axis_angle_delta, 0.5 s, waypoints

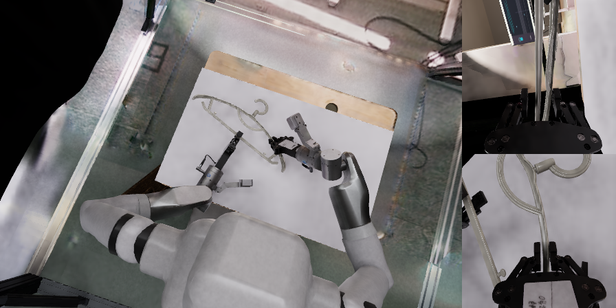R 409 -1 86, 25 70 -67, 76 -57 -31, 11. L 374 123 115, 97 -22 2, 6 20 -98, 31. Camera 103 52 1159, 19 7 -98, 33 -94 0

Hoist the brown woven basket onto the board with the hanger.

right position: 0.0 0.0 0.0; gripper: 0.0
left position: 1.0 -0.2 0.2; rotation: -0.07 -0.96 0.27 0.2; gripper: 0.0
